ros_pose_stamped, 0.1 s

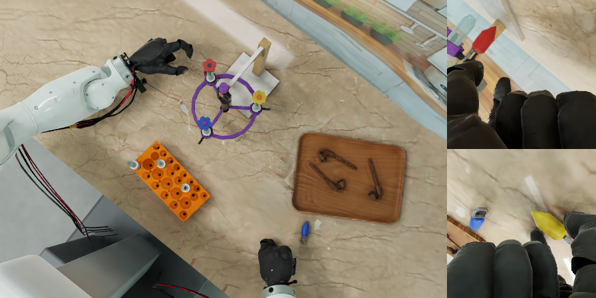R 318 -324 10, 0 0 -100, -89 -46 0, 32, tips -31 -114 187, -12 -158 201, -24 -119 109, -11 -114 98, 0 -120 88. L 580 164 91, 28 -92 -26, 95 30 -4, 23, tips -40 137 200, -31 160 193, -32 128 106, -16 126 95, -5 130 83. Camera 352 -123 1292, 9 6 -99, 61 -79 0
right_pose: {position: {x: 0.3179, y: -0.3241, z: 0.0100}, orientation: {x: -0.854, y: 0.520, z: -0.001, w: 0.000}}
right_gripper: {position: 0.0322}
right_thumb: {thumb_x: -0.0314, thumb_y: -0.1143, thumb_z: 0.1873}
right_index: {index_x: -0.0124, index_y: -0.1584, index_z: 0.2011}
right_middle: {middle_x: -0.0241, middle_y: -0.1191, middle_z: 0.1085}
right_ring: {ring_x: -0.0112, ring_y: -0.1136, ring_z: 0.0984}
right_little: {little_x: 0.0000, little_y: -0.1203, little_z: 0.0883}
left_pose: {position: {x: 0.5803, y: 0.1642, z: 0.0907}, orientation: {x: 0.459, y: 0.648, z: -0.372, w: 0.481}}
left_gripper: {position: 0.0226}
left_thumb: {thumb_x: -0.0396, thumb_y: 0.1365, thumb_z: 0.1995}
left_index: {index_x: -0.0311, index_y: 0.1599, index_z: 0.1930}
left_middle: {middle_x: -0.0321, middle_y: 0.1281, middle_z: 0.1056}
left_ring: {ring_x: -0.0158, ring_y: 0.1260, ring_z: 0.0950}
left_little: {little_x: -0.0052, little_y: 0.1303, little_z: 0.0831}

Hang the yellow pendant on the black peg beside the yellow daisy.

right_pose: {position: {x: 0.3164, y: -0.3236, z: 0.0085}, orientation: {x: -0.852, y: 0.523, z: 0.002, w: -0.003}}
right_gripper: {position: 0.0000}
right_thumb: {thumb_x: -0.0241, thumb_y: -0.1199, thumb_z: 0.1856}
right_index: {index_x: -0.0075, index_y: -0.1477, index_z: 0.1951}
left_pose: {position: {x: 0.5804, y: 0.1639, z: 0.0907}, orientation: {x: 0.459, y: 0.648, z: -0.372, w: 0.481}}
left_gripper: {position: 0.0245}
left_thumb: {thumb_x: -0.0392, thumb_y: 0.1364, thumb_z: 0.1997}
left_index: {index_x: -0.0309, index_y: 0.1596, index_z: 0.1928}
